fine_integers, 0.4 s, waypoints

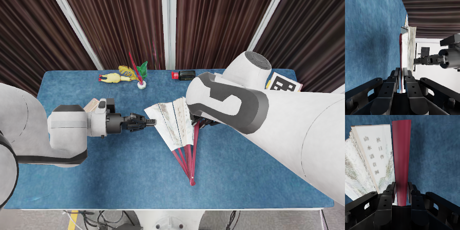R 501 -74 107, -13 30 -94, -12 -95 -29, 21. L 495 100 99, 16 -96 -21, 6 -20 98, 7. Camera 242 1 779, 39 3 -92, 6 -100 -1
50097,-7430,10740,-28289,1475,2160,2093,49528,10019,9857,17761,1657,988,714

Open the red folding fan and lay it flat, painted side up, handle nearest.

48922,-12555,10309,-27813,5396,1979,0,47254,12504,10378,17722,2832,2176,32
